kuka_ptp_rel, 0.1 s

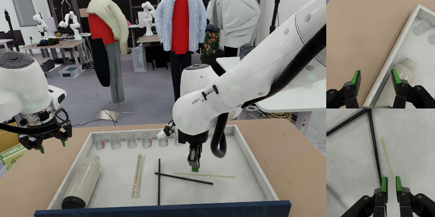R joints 19 8 14 -125 -3 133 -37, 468 -119 52, 1 0 -100, 95 -30 1, 13. L joints -50 -29 34 -147 47 131 -76, 469 341 158, 37 20 -91, 49 -87 0, 55. Camera -97 -48 556, 89 4 -45, 1 -100 -7

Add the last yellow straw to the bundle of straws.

R: PTP_REL {A1 -0.29, A2 -0.19, A3 -0.02, A4 -0.33, A5 0.42, A6 0.13, A7 -1.91}
R: GRIP(13.7)
L: GRIP(54.6)
